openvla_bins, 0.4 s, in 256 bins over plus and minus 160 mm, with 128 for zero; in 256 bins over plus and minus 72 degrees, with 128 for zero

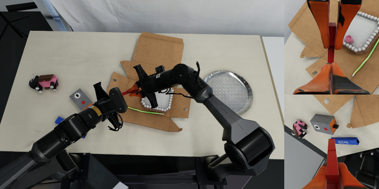R -37 -13 697, -74 22 63, 39 91 14, 12. L -84 13 668, 43 -33 84, 41 90 15, 0. Camera 885, 0 -37 -93

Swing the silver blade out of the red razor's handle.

128 128 128 128 128 128 0 104 138 146 128 128 128 0
